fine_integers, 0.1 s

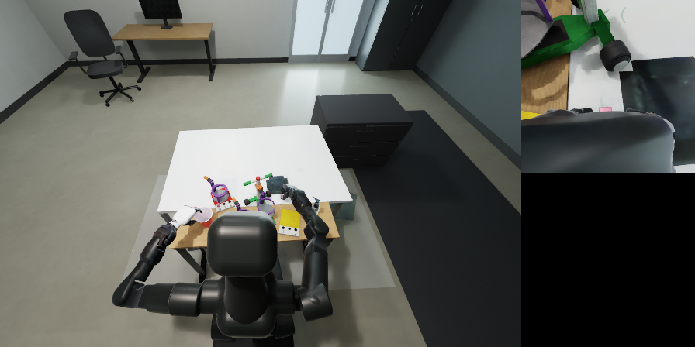R 629 -153 24, -1 64 -77, 100 1 0, 39, tips -55 88 166, -59 145 180, -50 91 113, -69 94 108, -86 95 101. L 406 312 137, 24 -17 -96, 85 -44 29, 45, tips -5 113 152, -4 179 160, 16 107 102, 27 112 103, 43 113 105. Camera -95 -35 1141, 63 1 -78, 2 -100 0
62919,-15259,2368,-18036,-18252,-6554,3931,-5462,8800,16638,-5929,14540,17978,-5040,9135,11290,-6931,9386,10850,-8639,9543,10132,40629,31201,13664,24480,14827,1623,4520,-478,11259,15218,-368,17912,15954,1607,10720,10161,2656,11198,10329,4271,11332,10515

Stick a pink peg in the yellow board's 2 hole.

62902,-15284,2307,-18038,-18254,-6552,3387,-5463,8795,16639,-5930,14545,17979,-5040,9135,11290,-6930,9386,10850,-8639,9543,10132,40657,31216,13671,24481,14824,1626,4991,-477,11285,15213,-368,17888,15957,1607,10720,10161,2656,11198,10329,4271,11332,10515
